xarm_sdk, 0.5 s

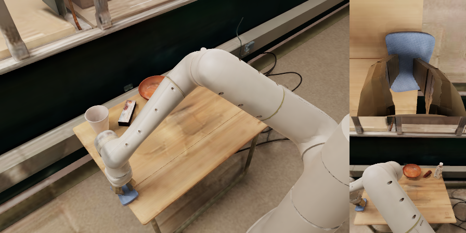R 511 372 20, 0 0 -100, 1 100 0, 64. Camera 20 542 952, 52 -45 -73, -65 -76 0
arm.set_servo_cartesian([510.7, 372.3, 20.1, -179.9, -0.1, 179.3])
arm.set_gripper_position(380)

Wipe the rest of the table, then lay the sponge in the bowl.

arm.set_servo_cartesian([512.1, 373.6, 15.7, -180.0, 0.2, 179.1])
arm.set_gripper_position(148)
